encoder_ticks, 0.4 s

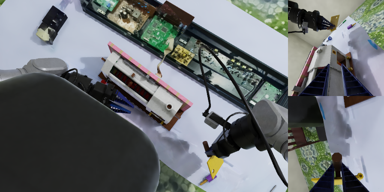R joints -69 -59 98 -74 62 -68 33, 235 -276 132, -48 24 -85, 82 -22 -53, 16. L joints -7 39 -47 -74 -32 -51 96, 208 29 138, 14 -97 -18, -70 3 -71, 28. Camera 145 -71 989, 15 10 -98, 54 -84 0
1269,1379,3160,1212,2754,1277,2419,16,1972,2494,1514,1210,1686,1464,3142,28

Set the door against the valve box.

1241,1497,3149,1259,2634,1172,2620,0,1898,2508,1495,1090,1550,1498,3291,28
